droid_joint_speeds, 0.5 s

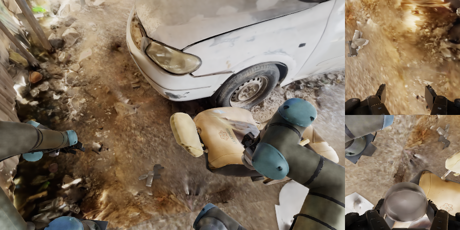R joints 57 -129 115 -81 -88 22, 277 -336 530, 9 0 -100, 81 59 7, 67. L joints 114 -61 119 -145 -114 15, 443 548 153, 10 -40 -91, -15 90 -41, 64. Camera -51 -57 1171, 63 4 -78, 7 -100 0

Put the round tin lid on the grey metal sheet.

[-0.17, 0.37, -0.03, -0.39, 0.00, -0.10, 0.69, 0.00, 0.00, 0.00, 0.00, 0.00, 0.00, 0.27]
